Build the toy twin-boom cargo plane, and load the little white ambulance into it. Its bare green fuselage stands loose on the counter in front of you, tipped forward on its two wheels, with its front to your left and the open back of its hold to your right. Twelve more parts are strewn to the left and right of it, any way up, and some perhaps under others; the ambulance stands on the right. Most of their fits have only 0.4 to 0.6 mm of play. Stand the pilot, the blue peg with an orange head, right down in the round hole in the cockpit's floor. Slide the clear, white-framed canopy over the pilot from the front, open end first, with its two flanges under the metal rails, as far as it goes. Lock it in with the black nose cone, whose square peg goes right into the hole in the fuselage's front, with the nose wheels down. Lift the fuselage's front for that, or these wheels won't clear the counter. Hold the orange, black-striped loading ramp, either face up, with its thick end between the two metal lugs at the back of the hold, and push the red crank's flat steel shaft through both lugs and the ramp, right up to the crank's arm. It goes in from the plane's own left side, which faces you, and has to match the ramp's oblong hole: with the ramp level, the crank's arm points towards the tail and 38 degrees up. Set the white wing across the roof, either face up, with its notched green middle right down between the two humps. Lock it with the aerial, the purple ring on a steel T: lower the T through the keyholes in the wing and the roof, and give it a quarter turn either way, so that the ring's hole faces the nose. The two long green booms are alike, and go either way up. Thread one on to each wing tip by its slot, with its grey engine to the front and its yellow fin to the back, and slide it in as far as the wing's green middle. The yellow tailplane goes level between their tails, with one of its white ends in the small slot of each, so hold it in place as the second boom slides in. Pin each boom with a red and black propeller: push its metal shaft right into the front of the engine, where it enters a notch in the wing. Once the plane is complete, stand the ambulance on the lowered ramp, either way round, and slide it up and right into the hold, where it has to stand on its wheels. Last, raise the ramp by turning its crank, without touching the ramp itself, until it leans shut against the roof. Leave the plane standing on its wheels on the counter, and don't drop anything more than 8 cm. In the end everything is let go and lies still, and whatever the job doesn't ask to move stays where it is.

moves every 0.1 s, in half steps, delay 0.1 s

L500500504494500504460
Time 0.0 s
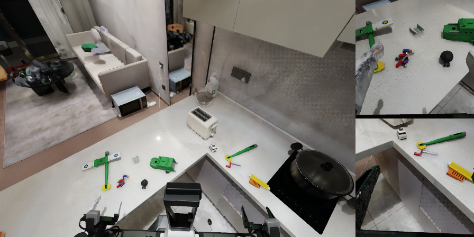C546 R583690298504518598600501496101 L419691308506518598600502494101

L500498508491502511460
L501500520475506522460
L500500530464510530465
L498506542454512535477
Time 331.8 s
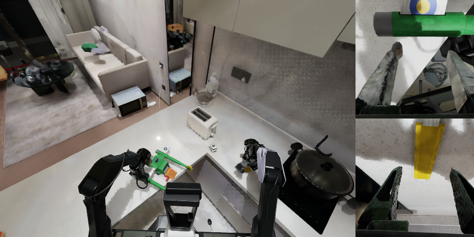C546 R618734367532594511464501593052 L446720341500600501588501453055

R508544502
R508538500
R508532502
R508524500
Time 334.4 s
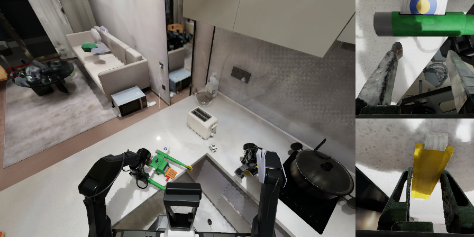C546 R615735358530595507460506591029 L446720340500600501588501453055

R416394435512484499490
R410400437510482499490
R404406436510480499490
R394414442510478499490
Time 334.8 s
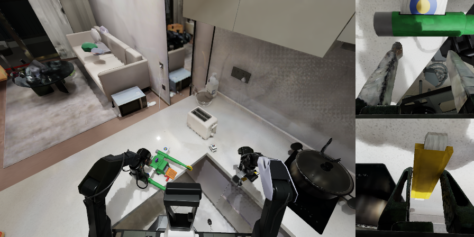C546 R599720345529595511450505587029 L446720340500600501588501453055

R388420443510476499490
R379430453510474501490
R373438457510472501490
R366454468508470502490
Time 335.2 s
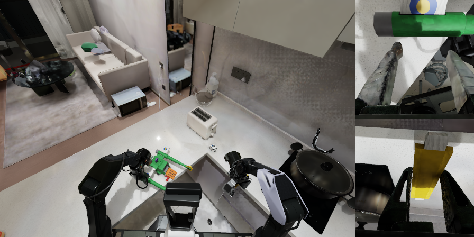C546 R580709333529594516440504580029 L446720340500600501588501453055

R360466476506470504490
R355484487504470504490
R353500493502470502490
R354516505502472500490
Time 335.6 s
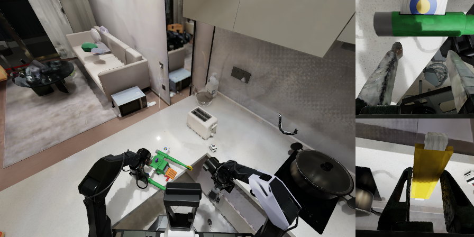C546 R555703329525594524428501570029 L446720340500600501588501453055

R356526513500472500490
R359540522500474498490
R363550528500476498490
R372560536500480498490
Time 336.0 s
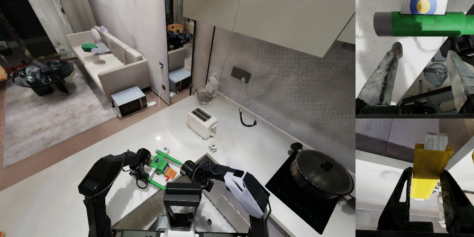C546 R530707333520594529418500557029 L446720340500600501588501453055

R380568539498480498490
R404572538500486498490
R426574532500490498490
R459558518498494498490
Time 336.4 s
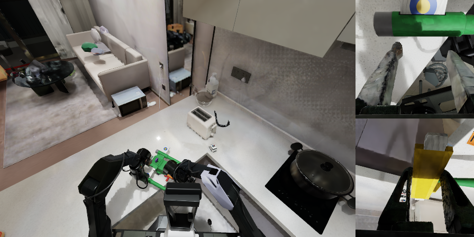C546 R510717340517594531412500548029 L446720340500600501588501453055

R480540507
R492516502
R494500504
R494496502
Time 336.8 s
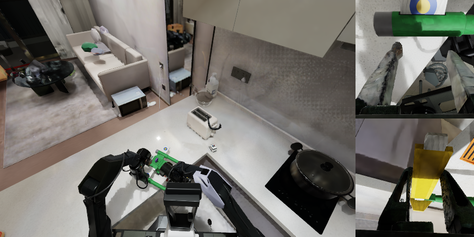C546 R507724342518594530411502546029 L446720340500600501588501453055

R494494502
R494494502
R494494502
R496494502
R498496500
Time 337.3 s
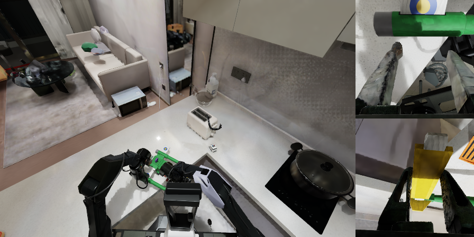C546 R507724342517594530411502546029 L446720340500600501588501453055

R498496500
hold
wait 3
R498502502500504502490
R496502504500506504490
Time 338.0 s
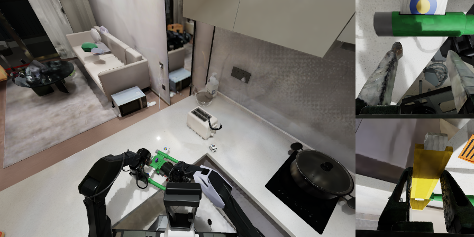C546 R507723342517594531411501546029 L446720340500600501588501453055

R496510504
R494516504
R498518502
R500518502
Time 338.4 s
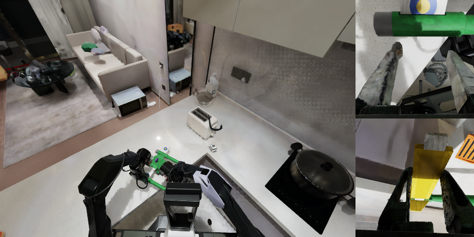C546 R505724343515594531412499547029 L446720340500600501588501453055

R502512500
R502508500
R502506500
R502504500
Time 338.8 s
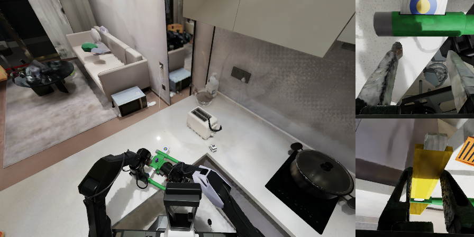C546 R505726343515594531412499548029 L446720340500600501588501453055

R502504500
R502504500
R502504500
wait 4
R500500502
hold
R500498504
R500496504
R502496508
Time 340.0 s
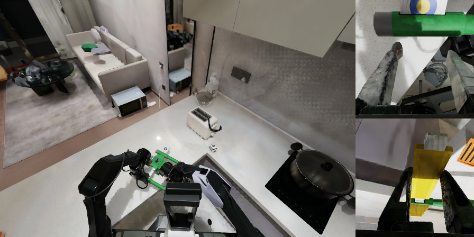C546 R506726343516594530412499548029 L446720340500600501588501453055

R505498510
R507498514
R507498514
R507498510
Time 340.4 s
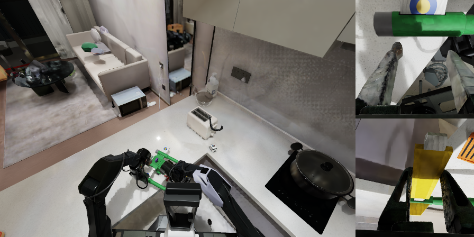C546 R506726345516594530412499548029 L446720340500600501588501453055

R504500508
R502500504
hold
hold
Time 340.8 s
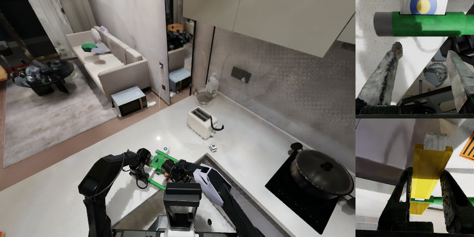C546 R507726346516594530412499548029 L446720340500600501588501453055

hold
L500506502
L500512502
L502524502
L502536502496498500500
L502538504
L502532506
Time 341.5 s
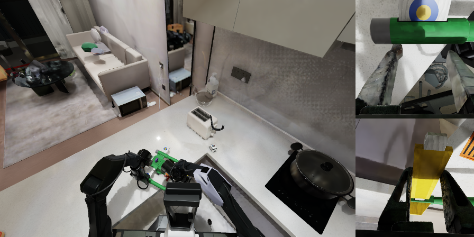C546 R507726346516594530412499548029 L447724341500600501588501453055

L507518514
L511510517
L515504523
L518504527
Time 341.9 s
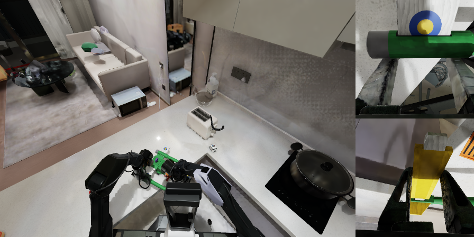C546 R507726346516594530412499548029 L447727342498600498588501453055

L520504537
L525502545508500496500
L527502552510500493500
L527502554512498493500
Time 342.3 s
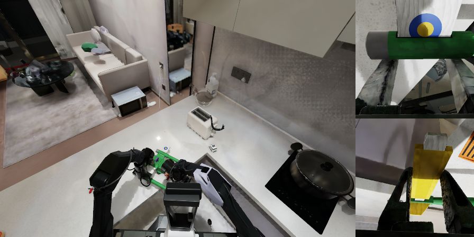C546 R507726346516594530412499548029 L448727345497600495588500453055

L520502539508498496500
L513504521
L509502515
L509502514
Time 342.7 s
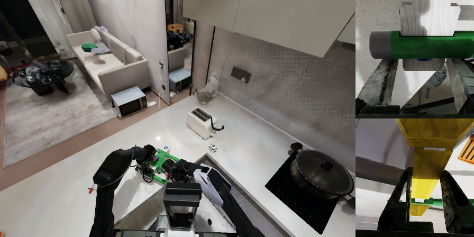C546 R507726346516594530412499548029 L451727349499600497589500454055

L509502514
L509502514
L507502512
L507502512
L507502510
L507502510
L505502510
L504500508
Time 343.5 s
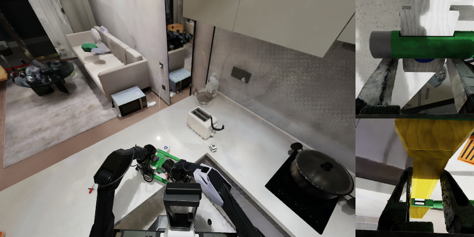C546 R507726346516594530412499548029 L452727351499600499589500454055

hold
L495500490
L495500490
L495500490
L498500492
L498500494
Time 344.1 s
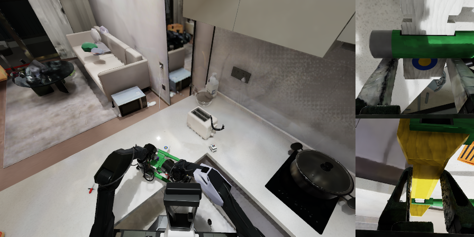C546 R507726346516594530412499548029 L452727352500600501589500454055

hold
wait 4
R500500502498496500490
R498500504496492502490
R500500504498494502490
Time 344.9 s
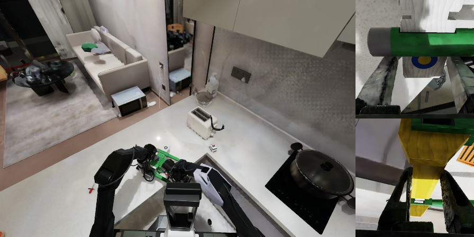C546 R507726346515594530411500546029 L452727352500600500589500454055

R504498506
R504496504
R504494502
R502496502
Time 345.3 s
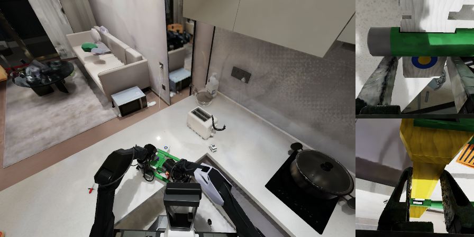C546 R507726346514595529411500545029 L452727352500600500589500454055

R502496502
R502496502
R502496502
hold
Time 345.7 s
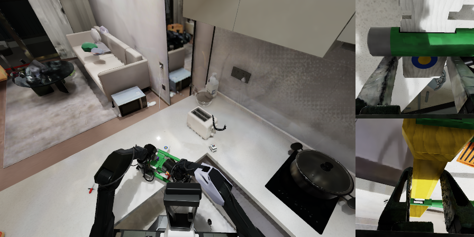C546 R508726346514594529410500545029 L452727352500600500589500454055

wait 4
R498500500502502500490
R498500498504502498490
hold
R500502498
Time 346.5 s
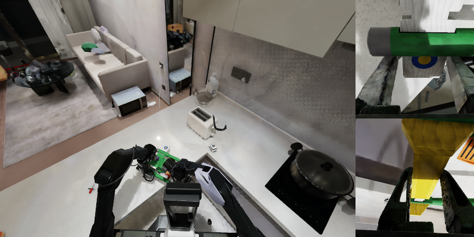C546 R508726347515594530411499545029 L452727352500600500589500454055

hold
hold
hold
hold
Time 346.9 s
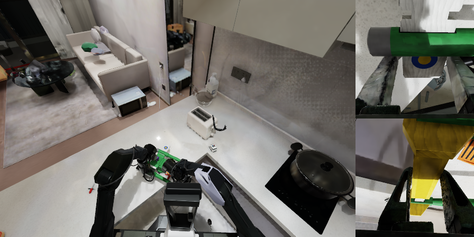C546 R508726347515594531411499545029 L452727352500600500589500454055

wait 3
L502500506
L505500510
L507500514
L507504514
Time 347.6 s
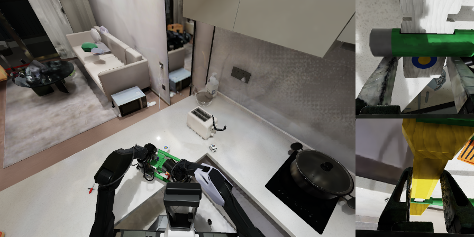C546 R508726347515594531411499545029 L453726352500600500589500454055

L509504515
L509504517
L509504519
L511504523
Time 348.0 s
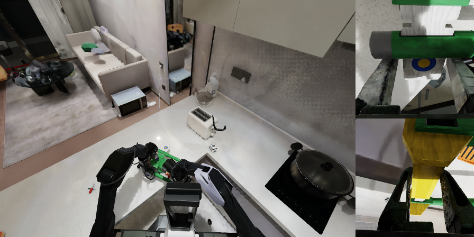C546 R508726347515594531411499545029 L453727353499600498589500454055

L511504521
L511504519506500498500
L509504519506500498500
L509504517506500498500
